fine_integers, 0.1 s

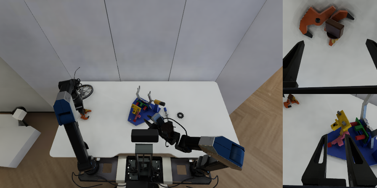R 218 -15 193, 70 66 -26, 69 -73 0, 26. L 352 430 67, 0 0 -100, 94 35 0, 95. Camera -139 4 951, 57 2 -82, 2 -100 -1
21761,-1474,19258,-20321,-8088,-15608,2646,35150,42966,6658,17853,25825,0,9500

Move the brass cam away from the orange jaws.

21760,-1476,19266,-20309,-8083,-15617,2694,35150,42966,6658,17853,25825,0,9306
